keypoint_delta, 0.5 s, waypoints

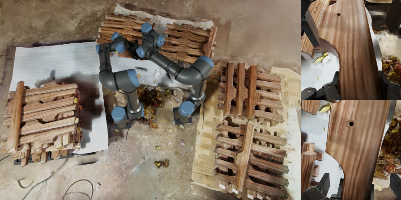R -29 1273 935, 0 100 0, 4 0 -100, 88. L -74 1323 936, 69 72 -12, -16 -1 -99, 57. Camera 1612, 0 93 36, 100 0 0

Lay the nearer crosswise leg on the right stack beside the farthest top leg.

R492555499500499500497499500 L500500500507500539494500461
